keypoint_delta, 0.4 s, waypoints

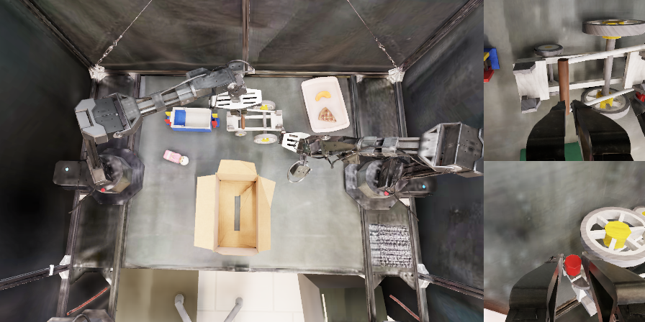R 146 934 284, -43 83 35, -88 -47 3, 16. L -5 858 347, 17 99 -1, 99 -17 2, 5. Camera 987, -1 98 21, 100 1 0

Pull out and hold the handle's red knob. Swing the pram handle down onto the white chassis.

R499502500488493500516509499 L500530499490502500499500500
